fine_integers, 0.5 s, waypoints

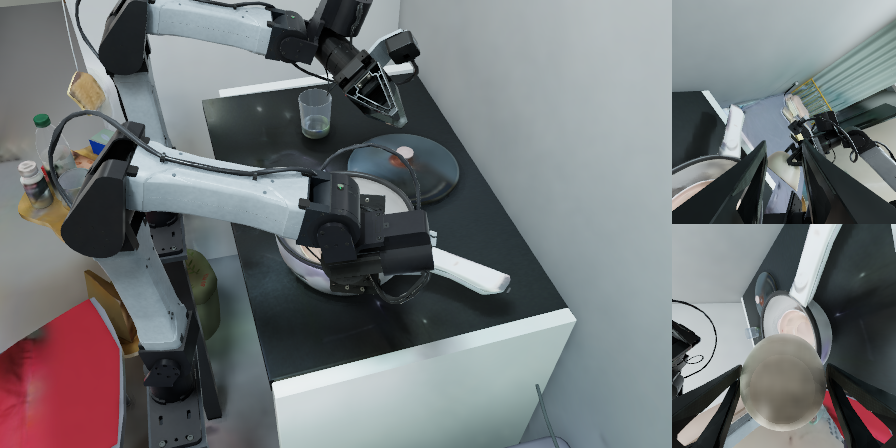R 307 -135 216, 33 72 -61, -19 -58 -79, 88. L 392 0 326, 34 -92 -17, -52 -34 78, 40. Camera 118 -722 852, 18 69 -70, 97 -24 1
30694,-13547,21584,-22066,4061,-2725,8762,39173,-2,32614,17842,-2639,7317,3955

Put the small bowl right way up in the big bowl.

40466,-11215,28759,-17236,9146,-111,8244,39717,-2307,33432,17306,-2294,5977,3812
